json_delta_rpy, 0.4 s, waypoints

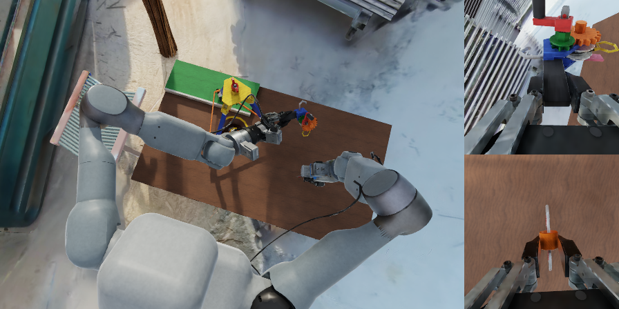R 423 -294 235, 0 25 -97, 95 29 8, 22. L 556 -150 462, 74 -61 -29, -57 -32 -76, 24. Camera 115 -83 1541, 23 7 -97, 30 -95 0

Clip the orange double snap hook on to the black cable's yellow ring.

{"right": {"position": {"x": 36.1, "y": 12.5, "z": 105.9}, "rotation": {"roll": 18.4, "pitch": -3.5, "yaw": -21.0}, "grip": 0.00}, "left": {"rotation": {"roll": 0.0, "pitch": 0.0, "yaw": -0.1}, "grip": 0.00}}
